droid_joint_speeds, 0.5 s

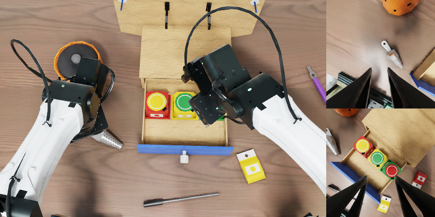R joints 32 91 69 -44 -2 -8, 316 -50 156, 34 25 -91, 63 -77 2, 58. L joints -13 84 58 -61 -16 -33, 253 247 127, 9 26 -96, 39 -90 -21, 34. Camera 11 34 915, 35 2 -94, 1 -100 -2

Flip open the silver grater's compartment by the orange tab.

[-0.35, -0.11, -0.05, -0.09, -0.10, -0.21, 0.36, -0.63, 0.27, -0.23, 0.37, -0.59, -1.47, 0.62]
